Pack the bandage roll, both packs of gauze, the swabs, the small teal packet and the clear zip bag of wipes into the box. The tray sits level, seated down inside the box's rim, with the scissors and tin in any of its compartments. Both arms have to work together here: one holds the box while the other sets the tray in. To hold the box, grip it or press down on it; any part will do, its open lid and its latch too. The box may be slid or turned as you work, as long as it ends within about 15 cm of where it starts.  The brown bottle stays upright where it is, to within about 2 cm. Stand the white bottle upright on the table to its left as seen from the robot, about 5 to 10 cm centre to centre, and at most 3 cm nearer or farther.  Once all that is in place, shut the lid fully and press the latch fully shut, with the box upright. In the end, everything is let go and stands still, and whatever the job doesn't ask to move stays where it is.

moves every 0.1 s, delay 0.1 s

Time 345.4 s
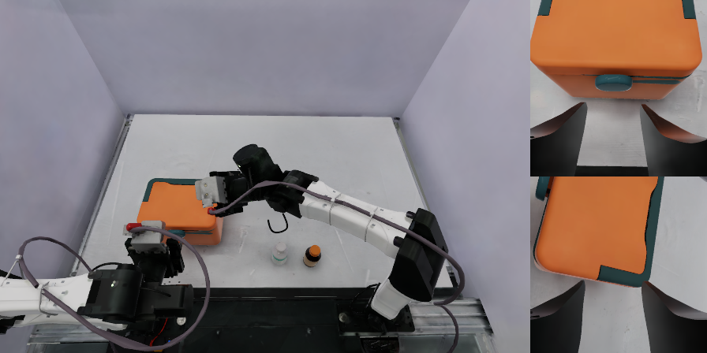C556 R469654336414551508480453586049 L447666308496535594600506502050

done
